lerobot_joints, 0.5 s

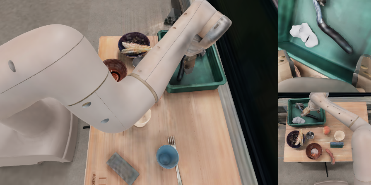R joints 6 61 62 46 -39 77 -152, 725 154 124, 2 35 -94, 32 -89 -32, 150. Camera 502 -329 754, 4 45 -89, 100 -7 0
{"j1.pos": 6.2, "j2.pos": 61.1, "j3.pos": 61.7, "j4.pos": 45.8, "j5.pos": -39.3, "j6.pos": 77.1, "j7.pos": -151.8, "grip.pos": 93}

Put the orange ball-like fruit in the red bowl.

{"j1.pos": 3.4, "j2.pos": 55.5, "j3.pos": 60.8, "j4.pos": 59.3, "j5.pos": -44.2, "j6.pos": 80.5, "j7.pos": -140.9, "grip.pos": 82}
